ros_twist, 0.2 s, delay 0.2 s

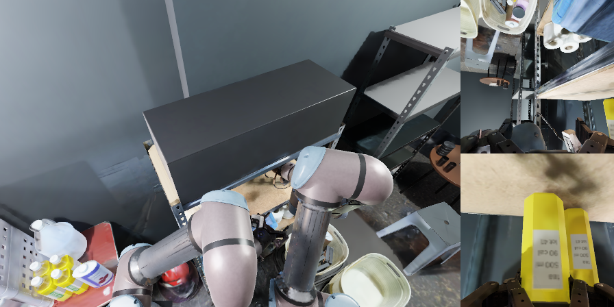R 654 -143 142, 76 55 -34, -58 81 0, 55. L 349 -191 82, 69 -65 -31, 69 73 0, 87. Camera -80 -4 989, 66 1 -75, -1 -100 -2

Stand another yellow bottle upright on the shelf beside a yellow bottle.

right_twist: {linear: {x: 0.033, y: 0.020, z: -0.006}, angular: {x: 0.00, y: 0.00, z: 0.00}}
right_gripper: {position: 0.016}
left_twist: {linear: {x: 0.000, y: 0.000, z: 0.000}, angular: {x: 0.00, y: 0.00, z: 0.00}}
left_gripper: {position: 0.087}
